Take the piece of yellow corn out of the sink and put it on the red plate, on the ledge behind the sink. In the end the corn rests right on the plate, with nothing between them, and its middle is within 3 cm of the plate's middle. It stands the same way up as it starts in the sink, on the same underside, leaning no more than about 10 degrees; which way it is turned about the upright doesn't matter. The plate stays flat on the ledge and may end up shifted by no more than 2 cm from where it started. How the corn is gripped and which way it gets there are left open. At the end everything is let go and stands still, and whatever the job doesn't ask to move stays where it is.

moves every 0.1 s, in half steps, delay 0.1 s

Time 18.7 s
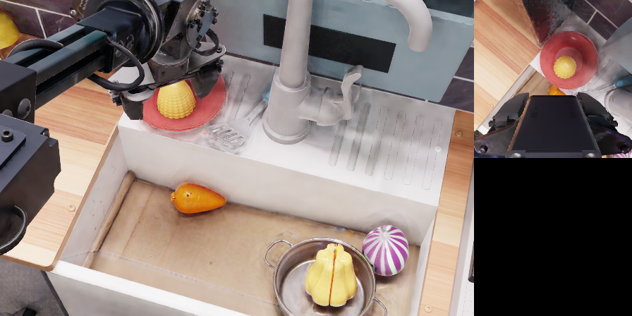C558 R485633351490596524408500461053

done
